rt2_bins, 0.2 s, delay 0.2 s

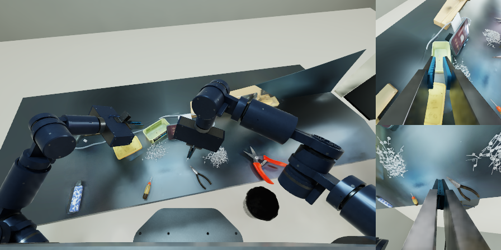R 434 -6 72, -21 25 -95, -26 -95 -19, 0. L 536 192 129, 46 -54 -71, -76 -65 0, 13. Base. Head 0 57. Camera 157 -1 720, 54 0 -84, 0 -100 0

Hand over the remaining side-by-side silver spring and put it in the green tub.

0 127 129 134 131 141 105 255 128 128 128 128 128 128 223 128 128 128 128 128
